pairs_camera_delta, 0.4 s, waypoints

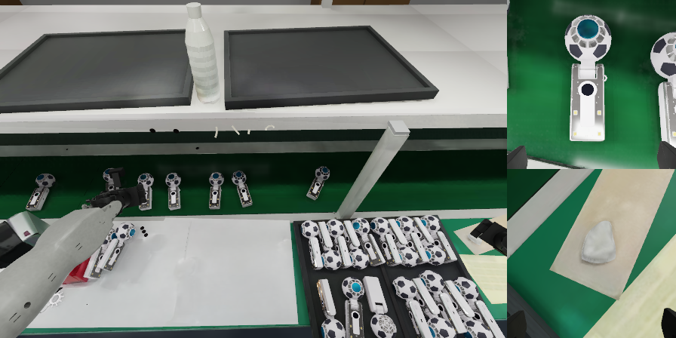R 792 230 752, 47 15 87, 66 59 -46, 84. L -454 94 853, -15 -7 99, 97 -18 13, 79. Base. Camera 862, 0 -63 -78

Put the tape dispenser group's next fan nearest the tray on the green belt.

R: position x=+0 y=+0 z=+0 rotation rx=+0.2 ry=+0.6 rz=+0.5 grip=+1 | L: position x=+0 y=-1 z=-2 rotation rx=-0.1 ry=-0.5 rz=-0.2 grip=+1 | base forward=+0 left=+0 turn_left=+0.0
